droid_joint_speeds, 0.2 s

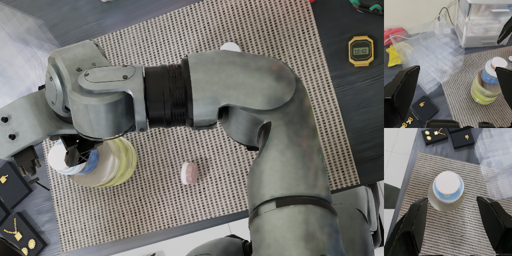R joints -81 -13 47 -5 18 64 59, 221 120 178, -16 63 -76, 97 22 -2, 53. L joints 12 18 79 -41 -23 50 -83, 152 283 225, 90 -34 -27, -35 -94 3, 82. Camera 90 -226 771, 16 30 -94, -24 -91 -33

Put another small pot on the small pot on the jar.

[0.75, -0.49, -0.27, 0.32, -0.44, -0.62, 0.03, 0.34, 0.00, 0.00, 0.00, 0.00, 0.00, 0.00, 0.00, 0.00]
